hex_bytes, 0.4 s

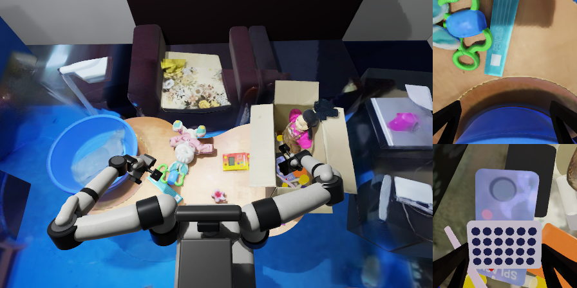R 356 1181 466, -9 98 18, 90 0 44, 68. L -349 1069 398, 0 100 1, -48 1 -88, 89. Camera 1271, -1 89 46, 100 1 0

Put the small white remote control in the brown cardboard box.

7E57FA84C800800800B30800800800800800800034
